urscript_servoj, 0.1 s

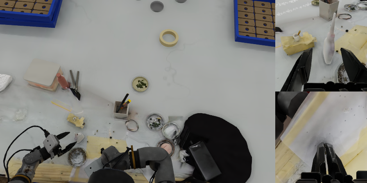R joints -67 -4 81 -8 1 57 60, 134 90 13, -17 20 -96, 76 66 0, 3. L joints 19 80 -19 10 -64 -31 -44, 229 243 69, 67 -64 -37, -69 -72 0, 48. Camera 39 -40 1030, 42 2 -91, 11 -99 2
servoj([-1.1608, -0.0725, 1.4124, -0.1386, 0.0224, 0.9965, 1.0549]) # right
rq_move(246) # right
servoj([0.3344, 1.3931, -0.3254, 0.1668, -1.1196, -0.5437, -0.7699]) # left
rq_move(107) # left

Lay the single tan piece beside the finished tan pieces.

rq_move(255) # right
servoj([0.2537, 1.3486, -0.3686, 0.1659, -1.0646, -0.4935, -0.7451]) # left
rq_move(105) # left
